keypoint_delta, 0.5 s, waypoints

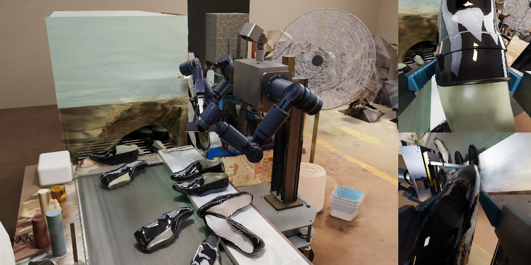R 9 542 1763, 7 74 -67, -7 68 73, 53. L 14 596 1698, 0 37 93, 100 0 0, 83. Camera 836, 0 34 94, 100 0 0

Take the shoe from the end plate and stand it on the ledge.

R500498498502479478497522524 L500500500459500500541500500
